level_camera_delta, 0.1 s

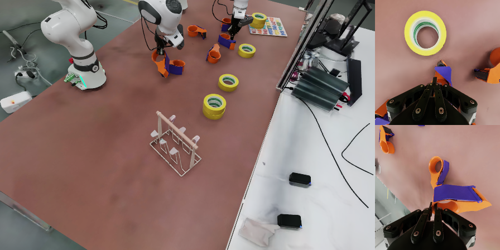R -116 696 1013, -22 89 40, 12 43 -89, 10. L 371 817 1394, -1 100 -2, -79 -2 -61, 1. Camera 873, 5 80 60, 100 -6 0

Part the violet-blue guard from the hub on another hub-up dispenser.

R579461556543496491490 L467497495501497500499
